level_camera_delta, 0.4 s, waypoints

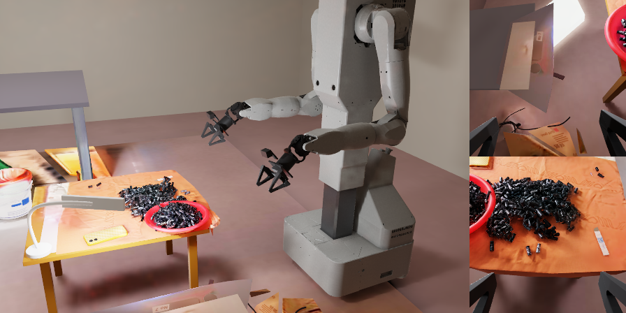R -133 632 1971, -74 61 -28, -43 -11 90, 90. L 113 648 1455, -67 63 -40, -42 13 90, 89. Base. Camera 885, 0 34 94, 100 0 0

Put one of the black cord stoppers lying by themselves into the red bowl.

R500500500500500500499 B519505517
